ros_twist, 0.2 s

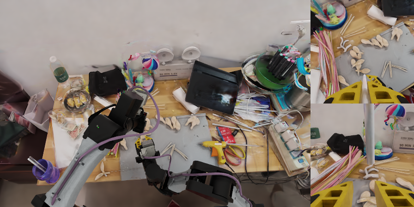R 311 82 127, 97 23 -1, 23 -97 1, 24. L 324 87 337, 58 -28 -76, -41 -91 3, 6. Camera -49 50 1061, 50 -3 -87, -6 -100 0

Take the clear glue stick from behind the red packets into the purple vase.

right_twist: {linear: {x: -0.047, y: -0.013, z: 0.006}, angular: {x: -0.01, y: 0.01, z: 0.01}}
right_gripper: {position: 0.024}
left_twist: {linear: {x: -0.030, y: 0.131, z: -0.002}, angular: {x: 0.03, y: 0.02, z: 0.48}}
left_gripper: {position: 0.000}
